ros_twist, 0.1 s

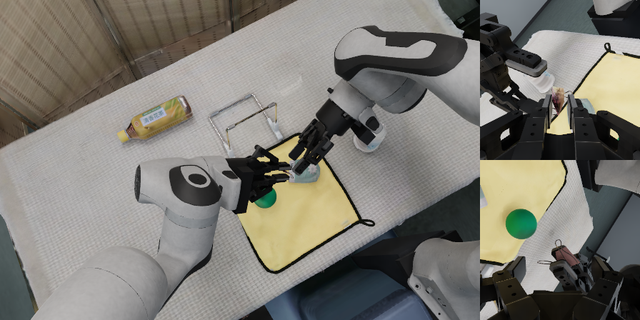R 372 -17 176, -29 81 -51, -55 29 78, 72. L 367 21 167, -23 -85 -48, -64 50 -58, 17. Camera 233 195 1018, 23 -12 -97, -44 -90 0

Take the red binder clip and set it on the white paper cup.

right_twist: {linear: {x: -0.007, y: 0.025, z: -0.017}, angular: {x: 0.00, y: 0.00, z: 0.00}}
right_gripper: {position: 0.072}
left_twist: {linear: {x: 0.000, y: 0.000, z: 0.000}, angular: {x: 0.00, y: 0.00, z: 0.00}}
left_gripper: {position: 0.000}
